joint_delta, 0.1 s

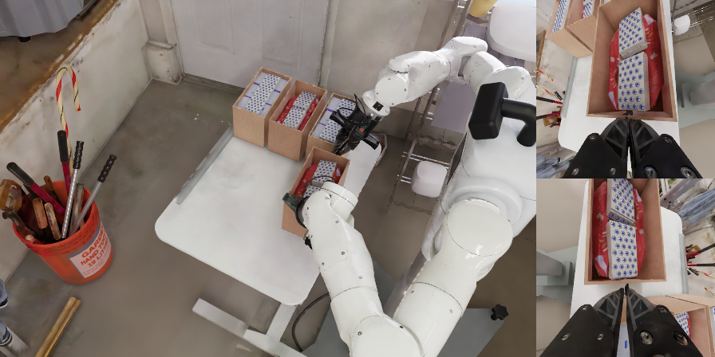R joints -45 -31 40 -135 -7 59 67, 348 -73 166, 34 35 -87, 93 0 36, 0. L joints 1 -10 9 -135 -30 40 -36, 344 143 167, 34 -37 -87, -94 -4 -35, 0. Camera 144 737 1211, 26 -51 -82, -89 -45 0

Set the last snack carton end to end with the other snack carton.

R507495507496511494507500 L492498492492491494494500
